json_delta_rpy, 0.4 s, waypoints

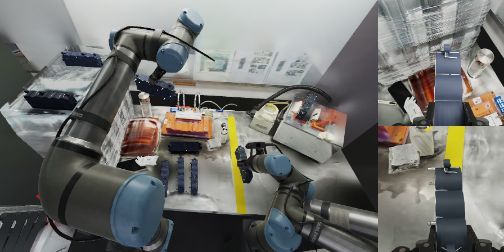R 319 -235 140, 50 6 -87, 12 -99 0, 35. L 485 221 488, 20 50 -84, 93 -37 0, 34. Camera -125 52 947, 63 1 -77, 6 -100 3

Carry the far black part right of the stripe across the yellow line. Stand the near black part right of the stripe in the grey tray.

{"right": {"position": {"x": -31.5, "y": 113.8, "z": 1.1}, "rotation": {"roll": 0.0, "pitch": -0.4, "yaw": -4.8}, "grip": 0.00}, "left": {"position": {"x": 68.5, "y": 117.7, "z": 76.9}, "rotation": {"roll": 0.0, "pitch": 0.2, "yaw": 18.4}, "grip": 0.00}}
